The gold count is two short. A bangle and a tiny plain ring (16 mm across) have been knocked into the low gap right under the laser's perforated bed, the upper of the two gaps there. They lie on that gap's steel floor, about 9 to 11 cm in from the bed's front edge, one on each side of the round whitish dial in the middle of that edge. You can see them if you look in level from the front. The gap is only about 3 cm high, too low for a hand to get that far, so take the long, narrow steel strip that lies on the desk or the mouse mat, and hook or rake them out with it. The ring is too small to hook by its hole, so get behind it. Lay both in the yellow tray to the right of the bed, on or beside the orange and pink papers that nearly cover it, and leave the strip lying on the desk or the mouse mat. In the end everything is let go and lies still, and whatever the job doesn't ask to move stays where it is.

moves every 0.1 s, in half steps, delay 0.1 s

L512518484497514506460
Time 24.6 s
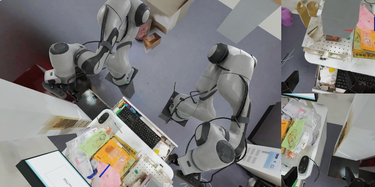C576 R395696290472587460414496551088e488651410 L548697195474589462414498552088e613650330

L527538470492528511460
L537558455486540516460
L539570450483546518460
L521554466486534512460
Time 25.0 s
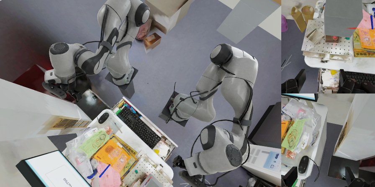C576 R395696290472587460414496551088e488651410 L553702190465586462422496562062e616650329

L513552466485534510469
L513554461481536508478
L511542465483528507487
L514554463482530505500
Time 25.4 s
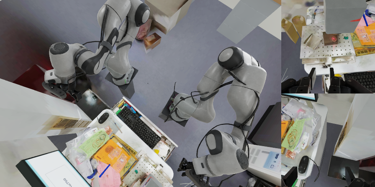C576 R395696290472587460414496551088e488651410 L557710185454580463434496575028e623650324

L516560458478532505500
L512550467481526503500
L511560465480526501500
L512566462478530501500
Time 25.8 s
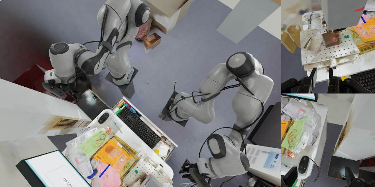C576 R395696290472587460414496551088e488651410 L560718180446575463445501583026e629649317

L509556466479524500500
L509566466477526499500
L510572463473526496500
L508564468478524496500
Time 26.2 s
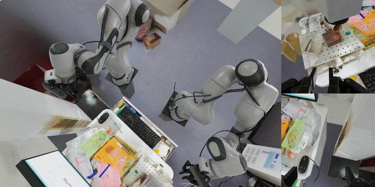C576 R395696290472587460414496551088e488651410 L562727175441571462456511589026e635650308

L506572469477524494500
L506578469471526493500
L506568469476522493500
L504574473473522492500
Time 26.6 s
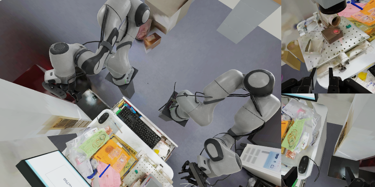C576 R395696290472587460414496551088e488651410 L564738172437567461467522592026e642652299

L504580473470522491500
L503570476475520491500
L500578482474520489500
L498580483471522488500
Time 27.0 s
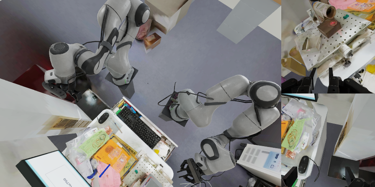C576 R395696290472587460414496551088e488651410 L564750170435564459477535591026e648656289

L497572486472520490500e539552434
L491576491472520490500
L486578494469522494500
L484574495470520495500
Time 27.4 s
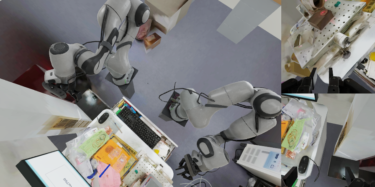C576 R395696290472587460414496551088e488651410 L564764170435563457490549586026e653662278

L480578501470522495500
L476580506469522496500
L475578509469520496500
L479556502477514499500
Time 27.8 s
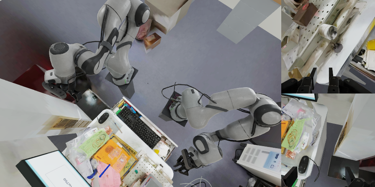C576 R395696290472587460414496551088e488651410 L562776173433560456502560580026e657672271

L479548502479512500500
L482540500479510500500
L486540503481510499500
L486536503484508500500
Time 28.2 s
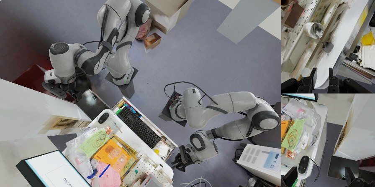C576 R395696290472587460414496551088e488651410 L560783175431557455507567574026e660680269

L487532500487508500500
L488526499487506500500
L489524497488506499500
L490522498488504499500
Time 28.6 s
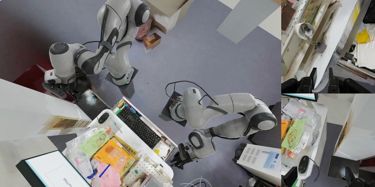C576 R395696290472587460414496551088e488651410 L559787177430555455510570571026e662686268

L490522498491504500500
L488522499491504500500
L491516496491504500500
L492512493493502499500
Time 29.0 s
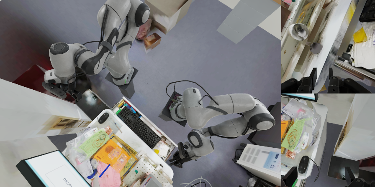C576 R395696290472587460414496551088e488651410 L558789178429554455511572569026e663689269

L494508492494502501500
L494506492
L496506493e501514486
L497506495e500512487
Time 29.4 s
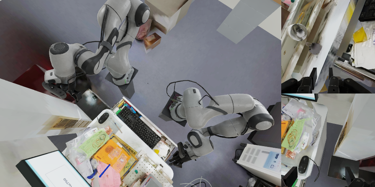C576 R395696290472587460414496551088e488651410 L558790178429553455512573568026e663691269

L497508495
L498506492
L497502495
L496496497
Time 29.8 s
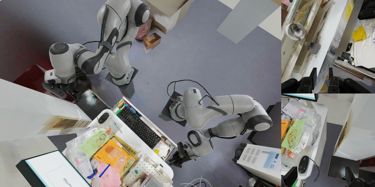C576 R395696290472587460414496551088e488651410 L558791177428553454512574567026e663693268

hold
L504498503
L505500504
L505500504
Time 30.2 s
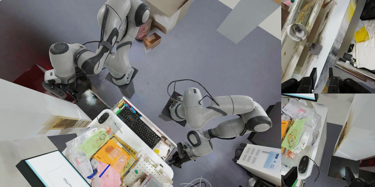C576 R395696290472587460414496551088e488651410 L557790177428552454511574567026e663694267

L504498503
L504498503
L504498503
L504498503
L504498503
L498488510515496494500e480428458
L495478516532494492500e459378436
L485468524545492487500
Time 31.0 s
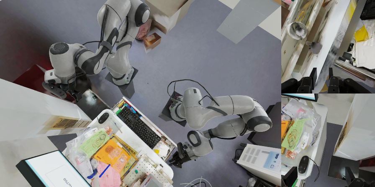C576 R395696290472587460414496551088e488651410 L558790177429553454509572569026e662691266

L481464528551494482500
L481464533556492477500
L483470541557490474500
L485476553558488473500
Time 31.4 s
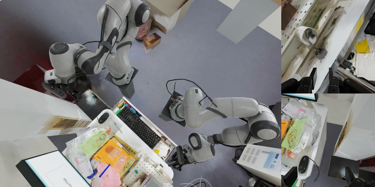C576 R395696290472587460414496551088e488651410 L554783178433566465506552585026e653669256

L488482558557486472500
L487486561556482473500
L487486561553480472500
L485488562550476471500
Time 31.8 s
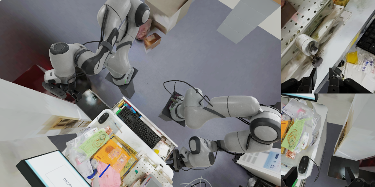C576 R395696290472587460414496551088e488651410 L550778182441578477504531595026e640651254

L484488563550474471500
L480490565548470470500
L477488562545468469500
L470490563540466469500
